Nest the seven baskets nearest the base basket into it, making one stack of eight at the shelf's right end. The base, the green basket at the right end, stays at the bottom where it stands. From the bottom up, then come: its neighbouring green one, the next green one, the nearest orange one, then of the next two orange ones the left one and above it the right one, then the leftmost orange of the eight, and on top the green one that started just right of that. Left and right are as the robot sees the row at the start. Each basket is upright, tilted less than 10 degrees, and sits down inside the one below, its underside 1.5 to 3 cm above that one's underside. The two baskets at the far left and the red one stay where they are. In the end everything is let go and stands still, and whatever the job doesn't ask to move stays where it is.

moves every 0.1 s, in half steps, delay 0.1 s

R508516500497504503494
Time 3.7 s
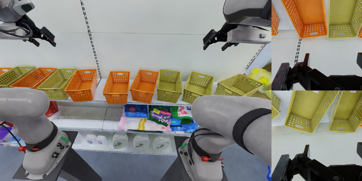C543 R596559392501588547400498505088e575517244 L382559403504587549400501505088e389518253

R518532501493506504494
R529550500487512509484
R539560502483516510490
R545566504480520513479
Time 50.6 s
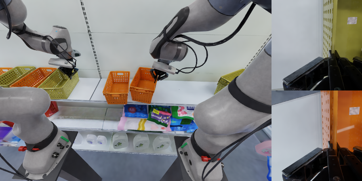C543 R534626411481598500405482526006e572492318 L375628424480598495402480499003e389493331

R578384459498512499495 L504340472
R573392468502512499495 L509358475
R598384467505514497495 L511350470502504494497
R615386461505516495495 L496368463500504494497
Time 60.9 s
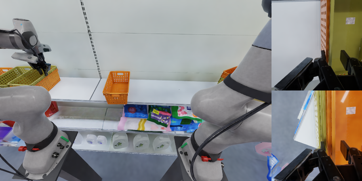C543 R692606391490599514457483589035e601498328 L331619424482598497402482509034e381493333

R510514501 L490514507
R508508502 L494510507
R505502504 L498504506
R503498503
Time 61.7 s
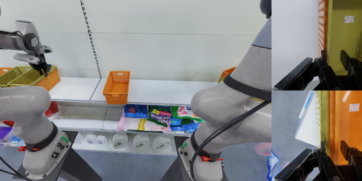C543 R695608392491599513456485589035e602499330 L329621426480598497402480508034e381494335

R490382485 L508400477
R460370479499498504500 L499384450499500498506
R435368474498496501500 L489378426499502498506
R412390473496494501500 L483392412499502496506
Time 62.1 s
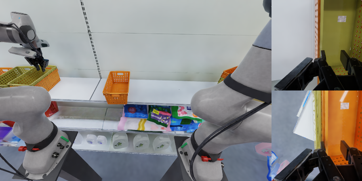C543 R695594393490598514454483587035e600497327 L328610426479598496402479507037e382493330

R398414478496494501500 L481410405
R391446482496494501500 L484436415499504496500
R389470482493494502500 L492458423499506496500
R384488478493492502500 L503476443499506498500
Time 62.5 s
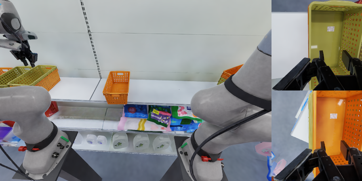C543 R685581393489598515450482585035e594494317 L322597417479598496402480505040e384491318

R380496477494492500500 L511488460499506498500
R375500478494492500500 L515494469497506497500
R399500476496494499500 L514496473497506497500
R399502476496494499500 L513496475497506497500
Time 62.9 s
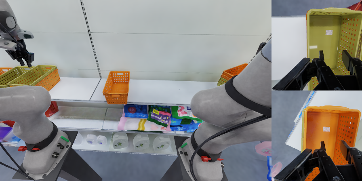C543 R671580394487598512446482582035e590492309 L322595414480598496402480505040e384491314

R399506476497492497500 L513494477499506498500
R390510478497492497500 L512494478499506498500
R408508481497494495500 L511492482
R406508480499492496500 L507494490
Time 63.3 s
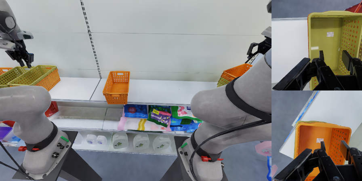C543 R658580394485598511441482579035e586491303 L322595411480598495402481508040e385491313

R404510479499492496500 L505496497
R395512481499490496500
R412510480500492494500 L501504504
R410510481500492494500 L501504504
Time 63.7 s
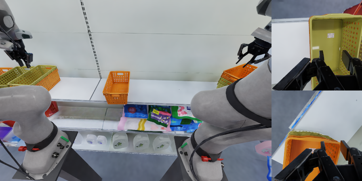C543 R646581394483598510437481575035e582491297 L323594410480598496402481509040e385491310

R406512480500490494500 L499504504
R398514480500488494500 L499504504
R414512480498492493500 L499504504
R412512480500492494500 L499504504
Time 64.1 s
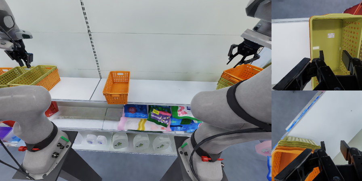C543 R634583395482598509432481571035e580492292 L323594410480598496402481509040e385491310

R410512479500490494500 L499504504
R402514481500488494500 L499504504
R416512481500492494500 L499504504
R414512482502492494504 L499504504
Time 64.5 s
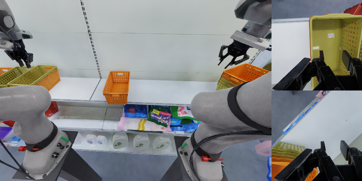C543 R622584395482598507427482566035e578493287 L323594410480598496402481509040e385491310

R410512481501490496500 L498502506
R399514482501488496500 L498502506
R416510483503492497500 L498500506
R411510485502492499500 L498498506
